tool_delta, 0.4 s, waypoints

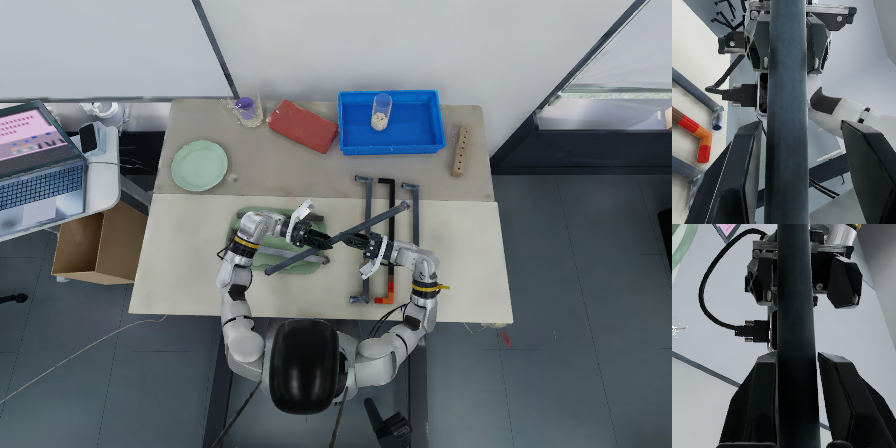R 21 797 220, -96 -5 29, -13 -81 -57, 19. L -12 803 204, 95 3 -32, -15 -84 -52, 37. Camera 1030, 0 95 30, 100 0 0

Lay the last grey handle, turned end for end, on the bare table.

R499503499498499500481 L498496499502500499502
